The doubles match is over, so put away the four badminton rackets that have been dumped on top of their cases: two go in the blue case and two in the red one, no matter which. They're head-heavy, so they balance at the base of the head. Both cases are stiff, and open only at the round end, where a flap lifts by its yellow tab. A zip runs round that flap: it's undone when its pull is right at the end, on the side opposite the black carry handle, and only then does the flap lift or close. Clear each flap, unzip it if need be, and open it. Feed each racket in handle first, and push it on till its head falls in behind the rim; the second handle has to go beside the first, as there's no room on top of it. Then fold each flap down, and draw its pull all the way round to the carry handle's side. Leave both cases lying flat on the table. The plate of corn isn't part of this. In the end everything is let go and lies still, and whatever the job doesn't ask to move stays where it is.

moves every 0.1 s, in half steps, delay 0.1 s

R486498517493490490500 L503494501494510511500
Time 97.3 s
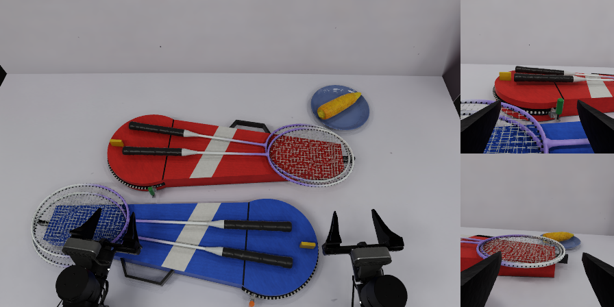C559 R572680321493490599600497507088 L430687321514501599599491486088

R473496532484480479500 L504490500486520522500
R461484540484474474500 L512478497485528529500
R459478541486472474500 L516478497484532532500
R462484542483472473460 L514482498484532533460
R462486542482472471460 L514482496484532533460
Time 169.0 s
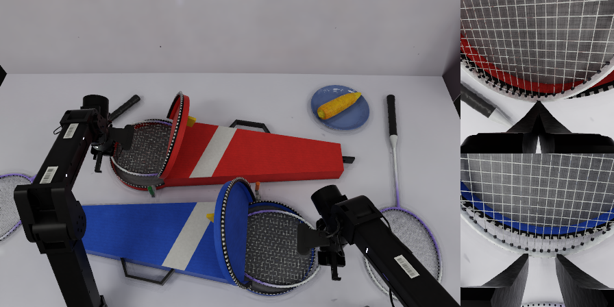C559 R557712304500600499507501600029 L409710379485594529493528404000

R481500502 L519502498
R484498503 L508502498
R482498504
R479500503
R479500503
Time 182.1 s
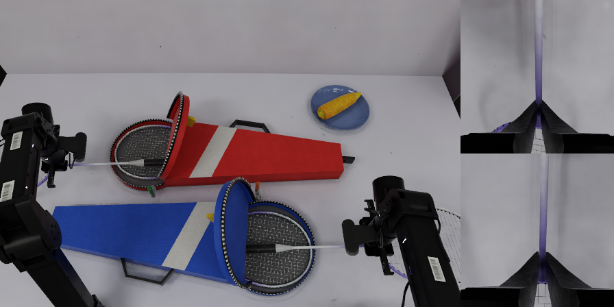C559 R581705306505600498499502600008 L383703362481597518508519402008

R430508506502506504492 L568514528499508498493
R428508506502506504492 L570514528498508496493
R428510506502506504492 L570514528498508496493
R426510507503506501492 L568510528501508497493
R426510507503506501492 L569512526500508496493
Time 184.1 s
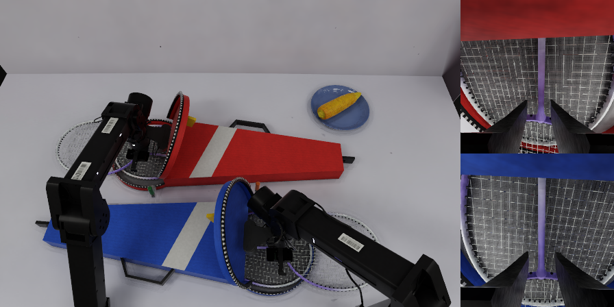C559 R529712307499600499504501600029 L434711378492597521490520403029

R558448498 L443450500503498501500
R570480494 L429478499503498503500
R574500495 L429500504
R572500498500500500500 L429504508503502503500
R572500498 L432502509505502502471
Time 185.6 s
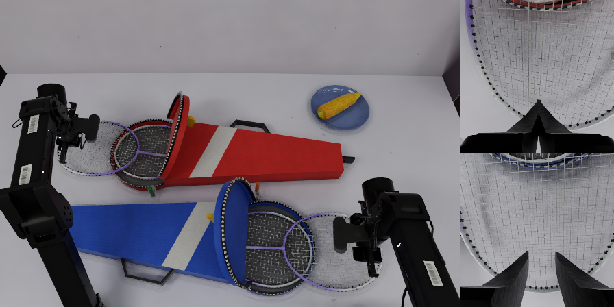C559 R578705305498600499509501600029 L383703382484594531494530405000

R571500496 L431506507504502500500
R573498497 L432504509
R574498499 L431504512505502502500
R566512501 L443520506
R557524500 L452532506
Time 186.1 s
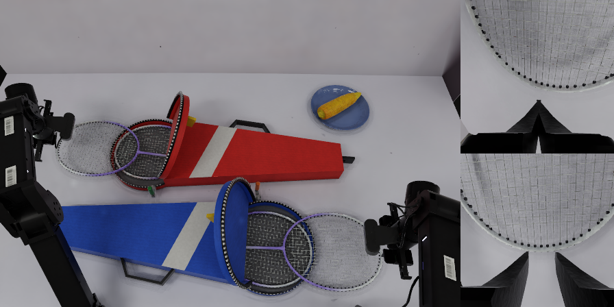C559 R595705304498600498509502600029 L366703384482592534494534406000

R525534502 L484540507
R495536502 L511542506
R467522504 L539528504
R455508507 L553504506
R442500507 L563494504
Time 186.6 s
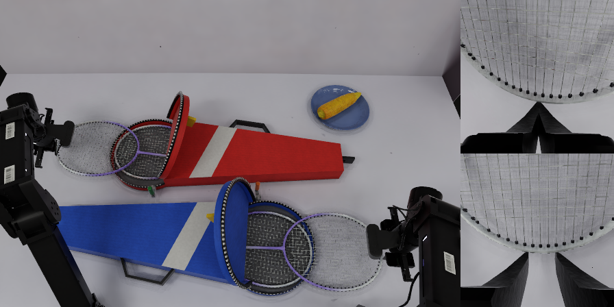C559 R596711304499600498506502600029 L365711383483593533493533406000

R434502504 L571498501
R427502503 L576504498
R427502503498506501500 L578502497
R427500503500506500500 L578502497
R427500503500506500500 L577502496
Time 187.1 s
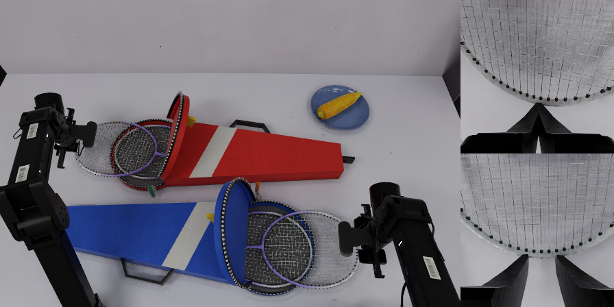C559 R578711306500600499505501600029 L383710383482592534492534406000

R426502501501506502500 L577502496
R425502504499506503500 L577502496
R430502506499506503500 L572502498
R438500509501506502500 L563502498
R451500507501506502500 L548502498
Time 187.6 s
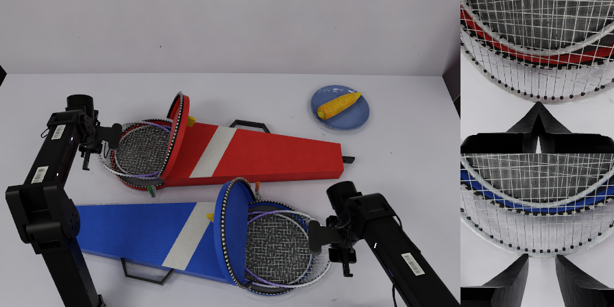C559 R563712306500600498506502600029 L399710382482592535492534406000

R459500508 L539502498
R466500507 L532502498
R470498507 L530502499
R480498505 L520500500
R485500505 L517500499
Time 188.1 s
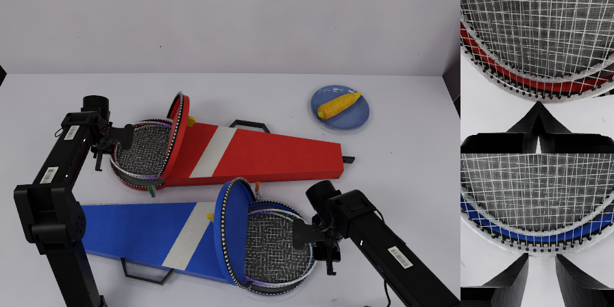C559 R556712307500600498507502600029 L407710381482592535492534406000

R482500504 L517502499
R478500505 L522502499
R478498505 L522502499
R480498505 L519500498
R485498505 L513500499
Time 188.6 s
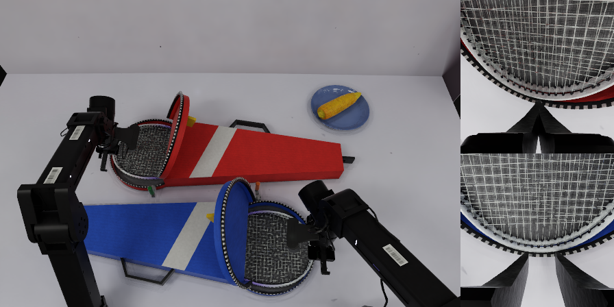C559 R553712307500600498507502600029 L410711381482592535492534406000

R491500504 L508500498
R495500504
R495500504
R495500502
R495500502
R496500502
hold
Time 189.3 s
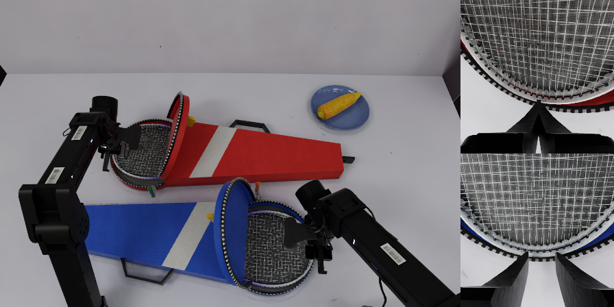C559 R551712307500600499508501600029 L411710381482592535492534406000

hold
hold
R492466497508512507470 L505464496505488491500
R487432495514522516470 L510430493511476480500
R475428485516530521483 L524426489514468472500
R468448477514532520500 L531446481515466469500
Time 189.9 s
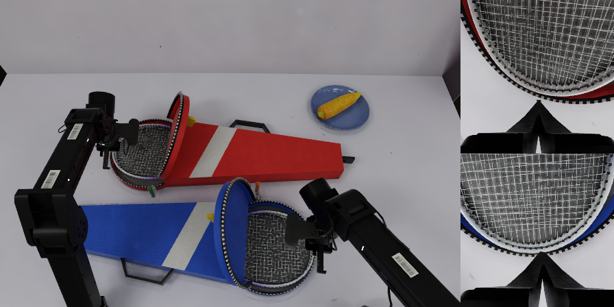C559 R549704308493600506516495599000 L412703380485592537503538407000

R460462474513532518500 L539468474510466469500
R456464476515534519500 L545468473512466468500
R455464479518534520500 L547468474514464467500
R458466480518536520500 L547466474514464467500
R459466482518536520500 L546464477515466469500
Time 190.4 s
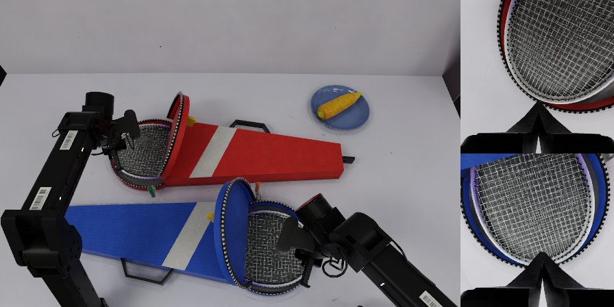C559 R537693301479595522541488591000 L422693373495590543539542418000

R457466482518538520500 L545464477515466469500
R456464485520538520500 L545464477515464469500
R457462487521540521500 L545464477516464467500
R457460489522540523500 L545464477516464467500
R457458489522540523500 L545462479516464468500
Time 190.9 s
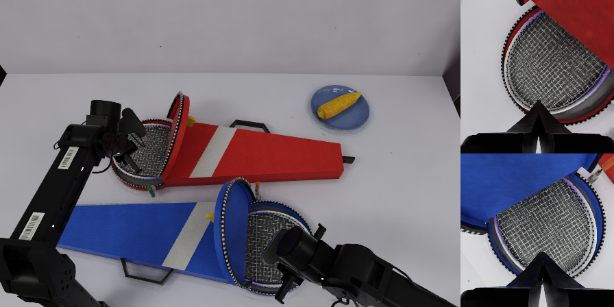C559 R527686294472588539563486577000 L432685366502586552568537437000

R457458489522540523500 L545462479515464469500
R457458489522540523500 L541460479515464471500
R459458488522540523500 L538462478515464471500
R459458488522540525500 L538460478517464470500
R462458489524540524500 L539460480516462468500
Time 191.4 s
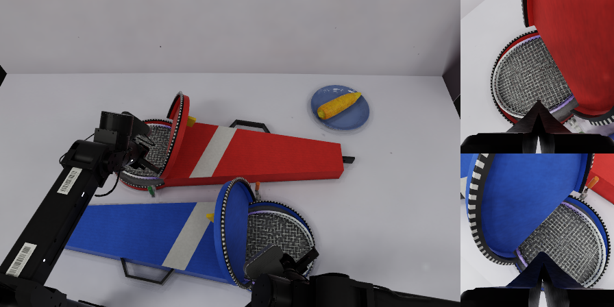C559 R516678289471578556580488559000 L442678359506580560587526457000

R462456489524538524500 L539458480516462468500
R462458489523538522500 L539460480515462469500
R460460490523538522500 L538460478515462471500
R456470496520530520500 L542468481514464474500
R452478500518524516500 L545476484515468475500
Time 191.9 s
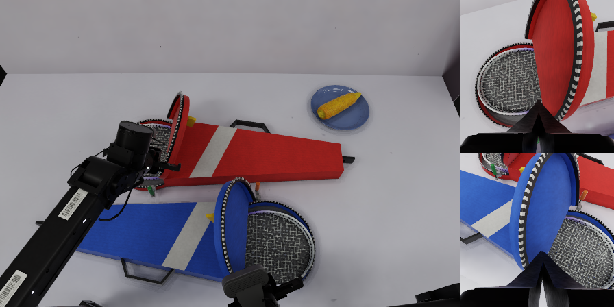C559 R505670284476565572593495536000 L452670352505573568598508484000

R446492507513514509500 L554494493510478484500
R442502509511508506500 L561506499507488492500
R440508514508504503500 L565516503505494498500
R437510516508504503500 L567514502505494498500
R445516523509502500500 L564518510505494498500
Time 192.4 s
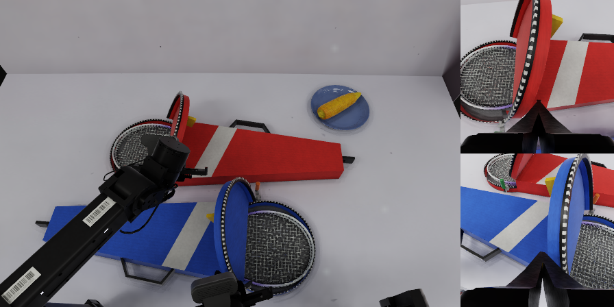C559 R492671284478561576596500528000 L467673349504570571600501494000

R454522530508500498500 L562520516505496498500
R477522541506500499500 L530524537506496499500
R497524546506500499500 L503526556508496498500
R523516540506500499500 L468508556508496498500
R540504535507500501500 L450492545
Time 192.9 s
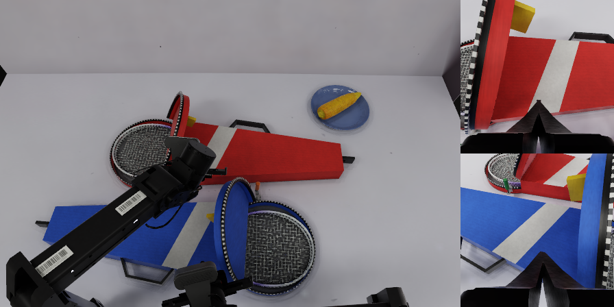C559 R486678291479560577596499527000 L474681355502570572600500497000

R554486522 L439472530
R560476512 L434464519
R567474507 L429470513
R572478504506502495500 L420478512
R576486503505502496500 L419488511
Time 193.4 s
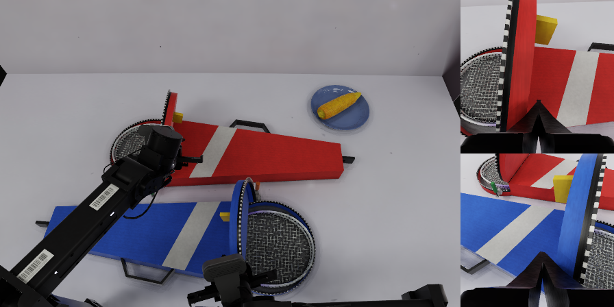C559 R498675292476560577596502528000 L460676359504569572600498496000

R576492503505502496500 L419494511
R576502503502498495500 L422502512
R573508502499494494500 L424506513
R571516501496490491500 L427514514
R569522502493488490500 L430518514
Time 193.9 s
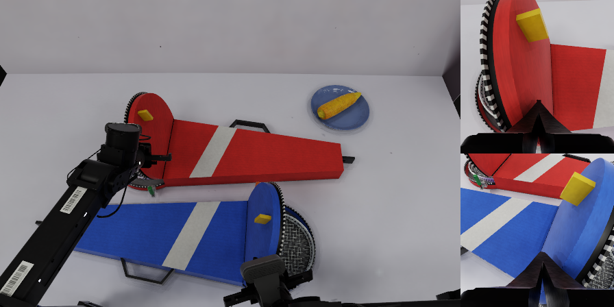C559 R514676291475562574595502531000 L442678360504570571600498497000

R565530503492486488500 L432526515
R563536502491486489500 L437530516505502502500
R555542501491486489500 L443538515505502502500
R551544501490484492500 L445544514506502504500
R545548502490484492500 L451552513504502505500
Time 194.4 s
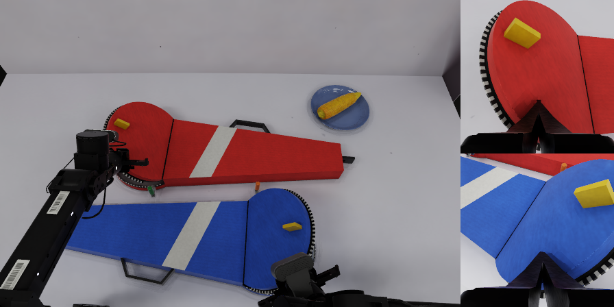C559 R529686290471572563591500542000 L426689361504570571600497497000

R540550501490482492500 L457556513506502504500
R535554499489482490500 L468556512505502502500
R530556499490482492500 L473554512505500502500
R524556500490484492500 L482544513505500502500
R518552501492484493500 L486538513506500504500
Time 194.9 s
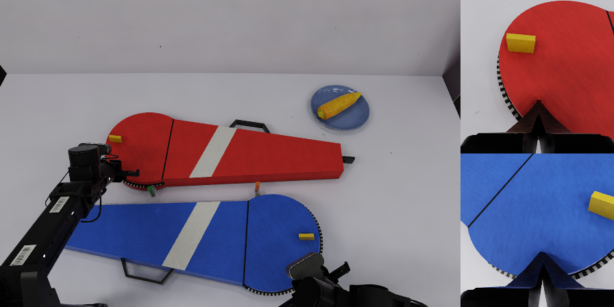C559 R537698289469580551586500552000 L419702362504570571600498497000

R510542502496486495500 L492518510505502502500
R508536503498490496500 L494508507
R502518505 L507488481493504503500
R501504506 L520468462487506506500
R502502505 L529454452484510507500
